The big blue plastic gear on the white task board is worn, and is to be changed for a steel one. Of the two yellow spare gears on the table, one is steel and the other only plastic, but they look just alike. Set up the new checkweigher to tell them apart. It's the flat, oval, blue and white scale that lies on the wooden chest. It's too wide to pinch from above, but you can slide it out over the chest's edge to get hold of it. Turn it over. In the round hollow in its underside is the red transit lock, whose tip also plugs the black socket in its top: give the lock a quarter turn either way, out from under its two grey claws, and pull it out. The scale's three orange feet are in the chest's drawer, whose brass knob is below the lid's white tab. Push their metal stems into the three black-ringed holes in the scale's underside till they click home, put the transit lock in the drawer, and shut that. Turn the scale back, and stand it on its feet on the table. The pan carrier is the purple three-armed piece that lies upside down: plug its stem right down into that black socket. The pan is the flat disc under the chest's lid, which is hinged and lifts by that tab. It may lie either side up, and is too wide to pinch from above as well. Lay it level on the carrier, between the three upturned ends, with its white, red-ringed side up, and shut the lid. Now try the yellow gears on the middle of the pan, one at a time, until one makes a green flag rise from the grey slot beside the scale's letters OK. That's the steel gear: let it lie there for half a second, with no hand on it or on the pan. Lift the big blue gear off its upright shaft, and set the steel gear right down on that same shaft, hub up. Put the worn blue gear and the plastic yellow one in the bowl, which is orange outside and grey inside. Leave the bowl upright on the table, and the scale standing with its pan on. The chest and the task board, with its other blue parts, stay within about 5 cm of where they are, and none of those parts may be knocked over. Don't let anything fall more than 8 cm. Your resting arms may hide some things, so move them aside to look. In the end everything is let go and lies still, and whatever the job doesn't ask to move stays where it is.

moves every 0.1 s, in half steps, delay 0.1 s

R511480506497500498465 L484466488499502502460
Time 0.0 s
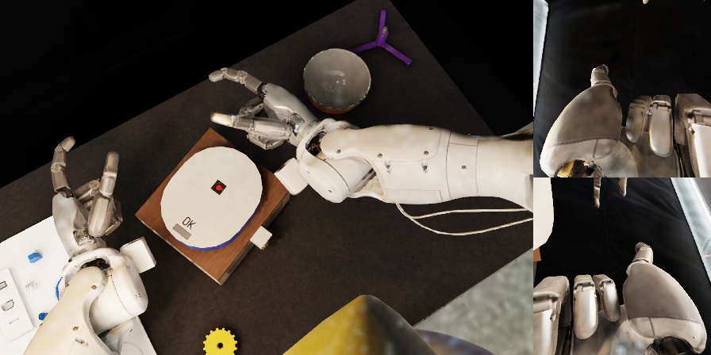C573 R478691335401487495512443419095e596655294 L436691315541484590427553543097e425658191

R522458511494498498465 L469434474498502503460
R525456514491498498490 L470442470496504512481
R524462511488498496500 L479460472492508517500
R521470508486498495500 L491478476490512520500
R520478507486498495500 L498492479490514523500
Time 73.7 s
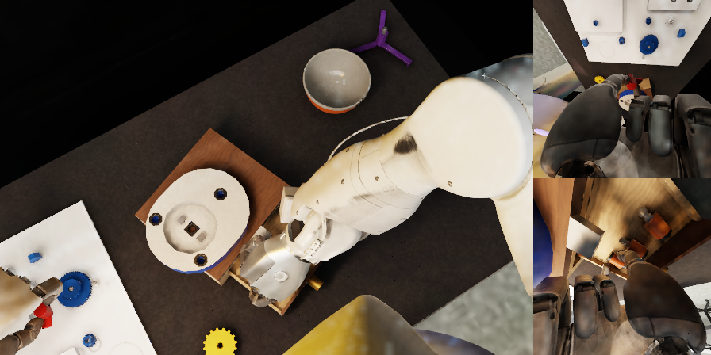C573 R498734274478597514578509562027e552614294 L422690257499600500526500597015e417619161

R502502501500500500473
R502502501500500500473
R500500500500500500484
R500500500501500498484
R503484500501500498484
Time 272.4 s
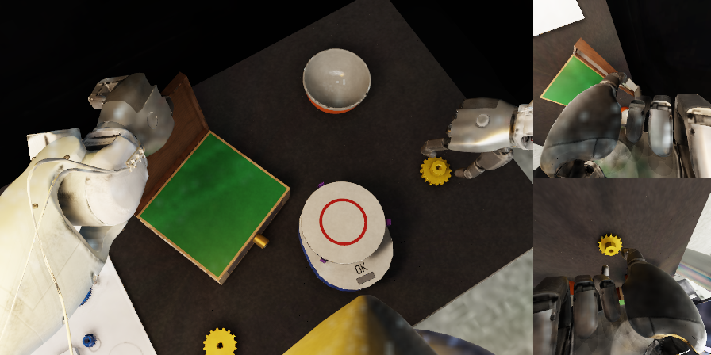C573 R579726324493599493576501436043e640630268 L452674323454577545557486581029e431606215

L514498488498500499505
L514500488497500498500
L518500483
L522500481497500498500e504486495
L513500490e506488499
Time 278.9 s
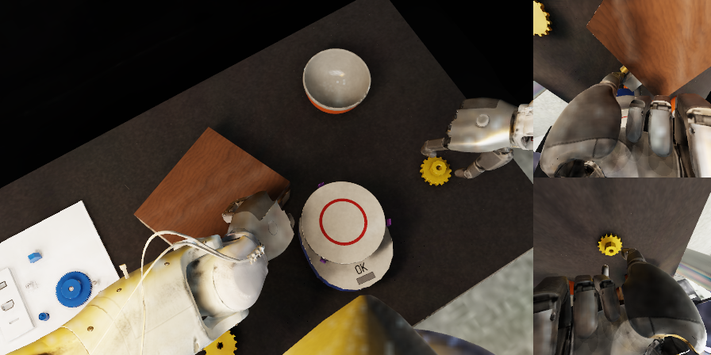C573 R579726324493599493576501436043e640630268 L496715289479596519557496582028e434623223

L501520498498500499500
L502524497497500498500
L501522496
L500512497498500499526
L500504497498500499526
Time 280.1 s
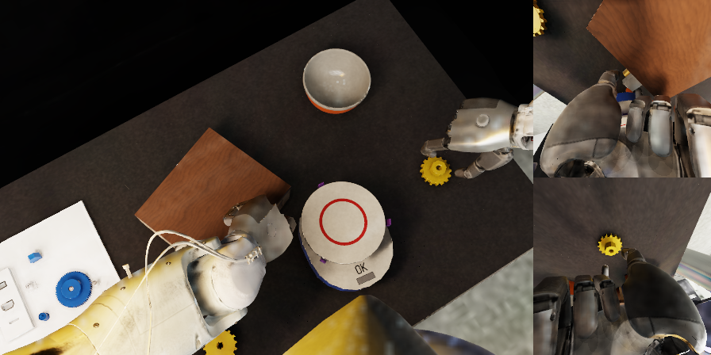C573 R579726324493599493576501436043e640630268 L497720288481597517557497582050e435625224

L505440494
L504432495
L501424498
L501420498
L500454500
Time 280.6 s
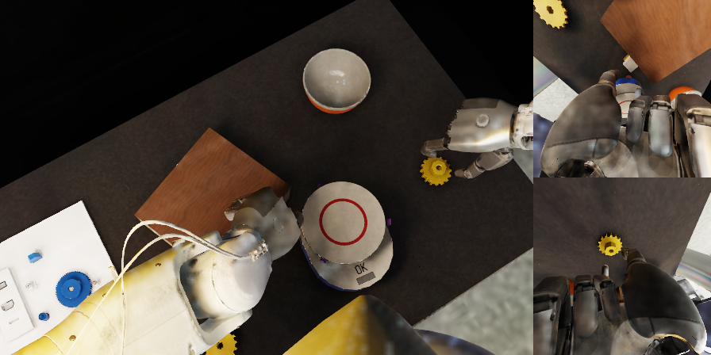C573 R579726324493599493576501436043e640630268 L499702287481597517557497582050e432616220

L497490500
hold
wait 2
R502512501498500499500
R502524501
R502528501
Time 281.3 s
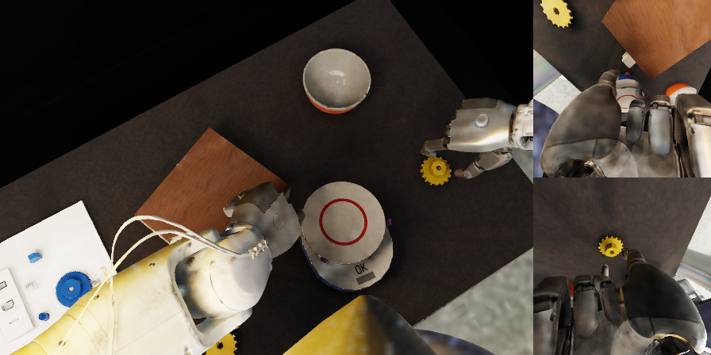C573 R579728324493599493576500435043e640631269 L499698287481597517557496582050e432613219

R500524503497500500500
R498526499
R497528498
R498520499
R497508498500500500460
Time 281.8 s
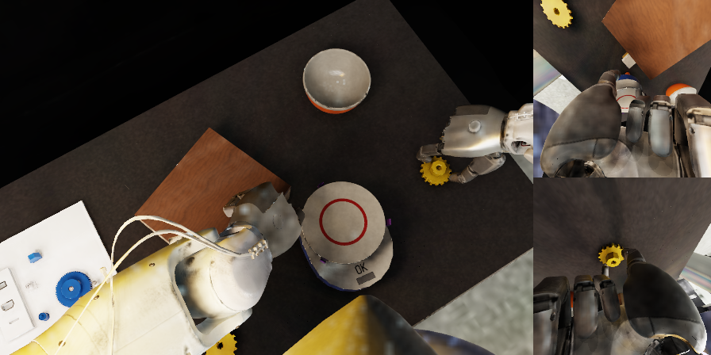C573 R579735324493599491576499435043e638636270 L499698287481597517557496582050e432613219

R497502498500500500460
R498500499500500500478
R500500500501500498477
R500458500501500498477
R500414500
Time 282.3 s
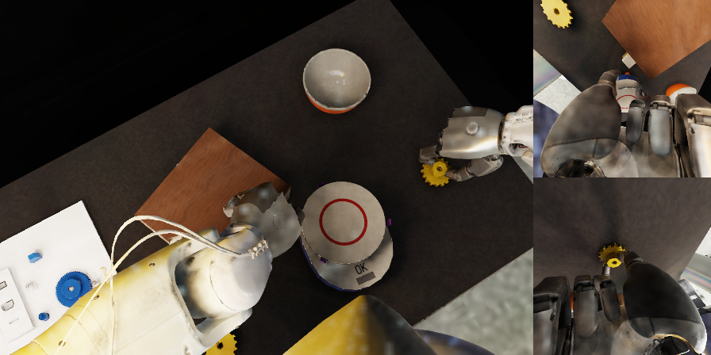C573 R578734323494599491576499435025e639635270 L499698287481597517557496582050e432613219

R502400504
R502400501
R502398501
R502398504
R502444501
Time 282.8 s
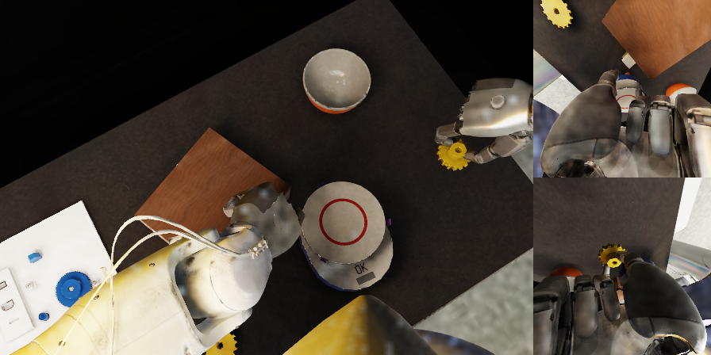C573 R578707324494599491576499435025e642621264 L499698287481597517557496582050e432613219

R502486501
hold
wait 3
L495500504500496497500e494506495
L474500515497488488500e480524480
L439502527493478477500e463544459
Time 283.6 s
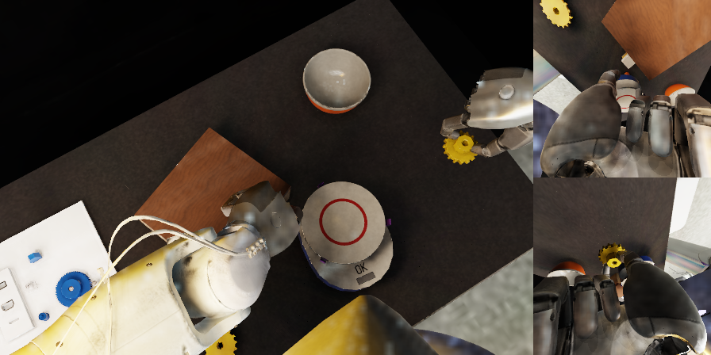C573 R578703324494599492576499435025e643618262 L497698288483597516555496584050e430616216

L401508531491466468500e453560437
L362520521491458466500e450570417
L322536500488452466500e454570398
L296548471489450469500e464562388
L284554437489452474500e475548383
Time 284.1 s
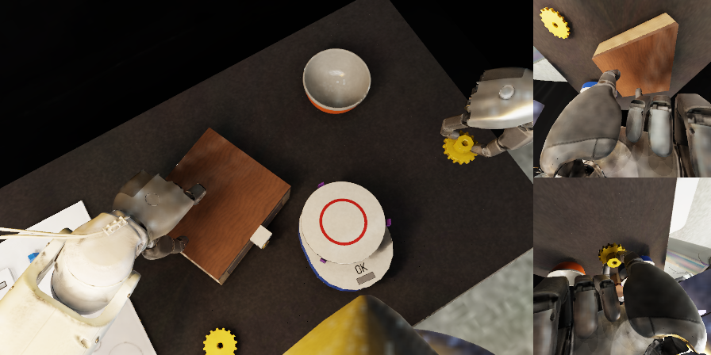C573 R578703324494599492576499435025e643618262 L461704291508599506520493598050e419631197

L290554409489454482500e486534386
L320546399491460488500e495520404
L362532408493470492500e501508426
L420518440495482496500e501502456
L471506478500494500500e502500484
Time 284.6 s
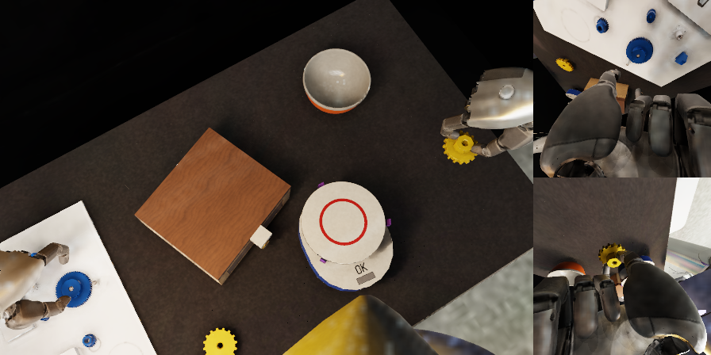C573 R578703324494599492576499435025e643618262 L415715270520598503484500599050e416638173

L497500498
hold
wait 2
L499516502e500506507
L499548502e501516518
L502554501e502518521
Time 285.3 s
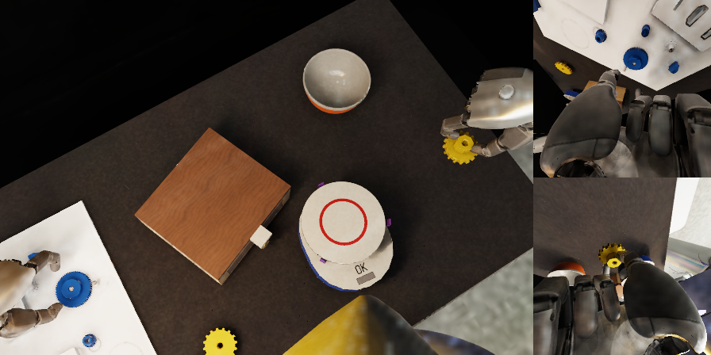C573 R578703324494599492576499435025e643618262 L413718268520598504483500599050e416639171

L503526500e502508511
L500504500
hold
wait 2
R494500495499498502490e500504500
R474498485498496503490e502512501
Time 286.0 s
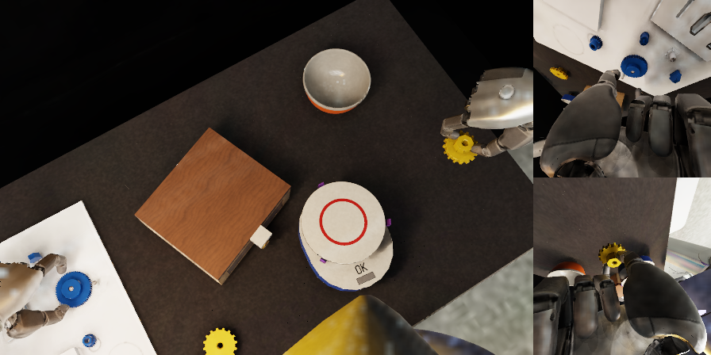C573 R578703324494599491577499436025e643618262 L413723268520598503483500599050e417640174

R452496471495490504490e502524504
R435492463494486505490e500532507
R426484459495482506490e497534510
R424480458496480505490e495530514
R433478462499480502490e492524517
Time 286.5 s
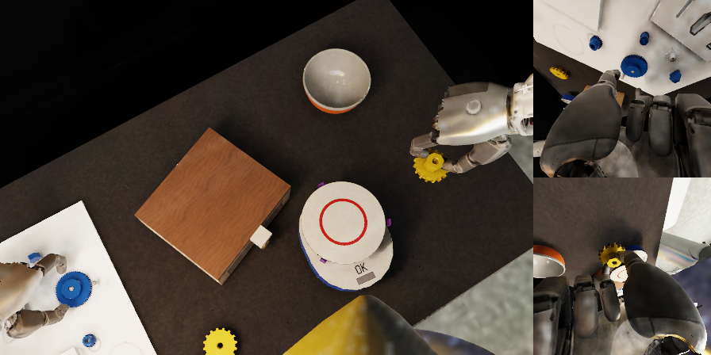C573 R563701315491598485584500445025e643625263 L413723268520598503483500599050e417640174

R449480469500484500490e492518514
R469488481500490500490e496510509
R489496494e498504503
hold
hold
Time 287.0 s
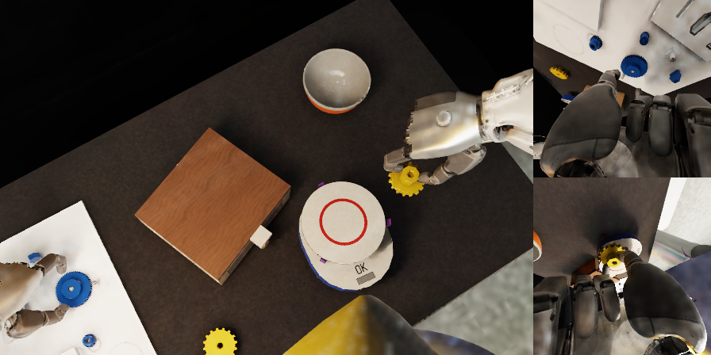C573 R554697309492598484589500454025e641629267 L413723268520598503483500599050e417640174

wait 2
R484504491501494498490e494506508
R443514469504482498490e477522533
R404522448507470498490e458532559
R391522435509464494490e441532571
R403514439512466494490e438522566
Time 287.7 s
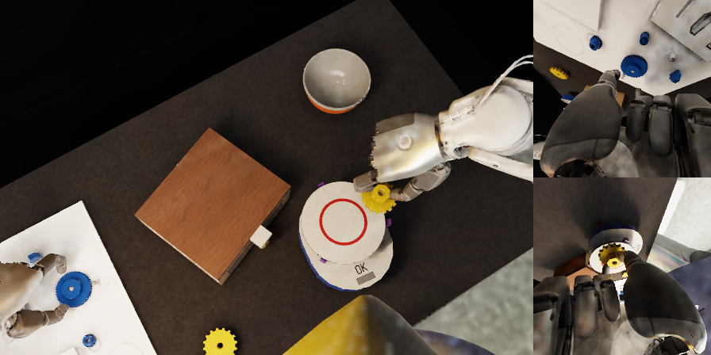C573 R540701301497599486595499469025e636633274 L413723268520598503483500599050e417640174

R439506461510476497490e457510543
R476500485503490500490e482502517
R497500498
hold
hold
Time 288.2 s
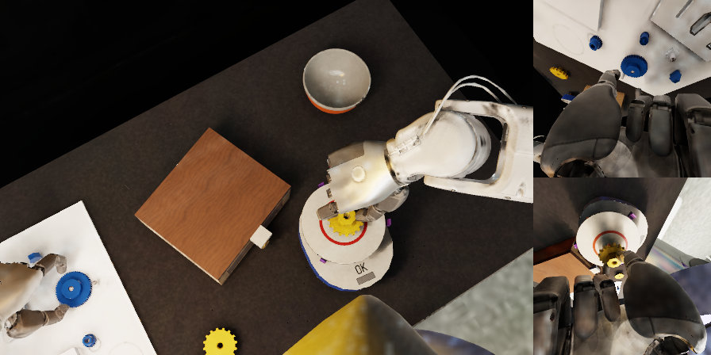C573 R529702294501600491598498482025e628635283 L413723268520598503483500599050e417640174

hold
R499512502
R499522502
R498522499
R498518499501500498490
R499514502
R500510503
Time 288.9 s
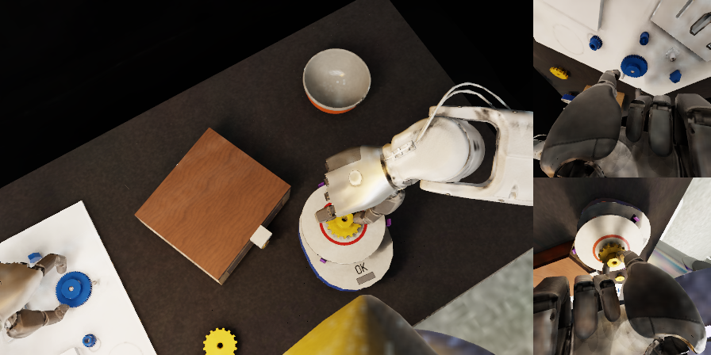C573 R529707294501600491598497482025e627636283 L413723268520598503483500599050e417640174

R500504503500500500522
R500500503500500500522
R500498503500500500518
R500496503
R500476503
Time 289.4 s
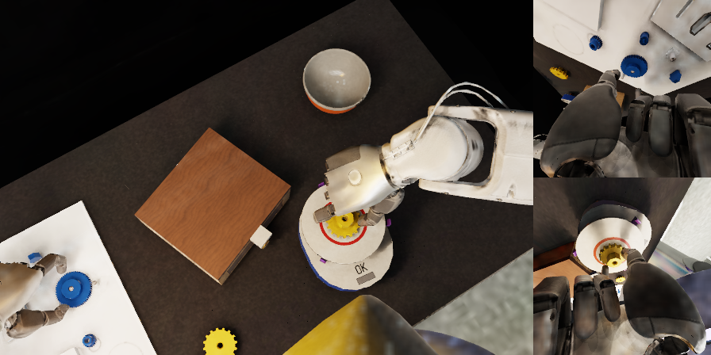C573 R529708295502600491598497482042e627636283 L413723268520598503483500599050e417640174

R500456503e507478498
R500444503e508476496
R500436503
R502464501
R500492500
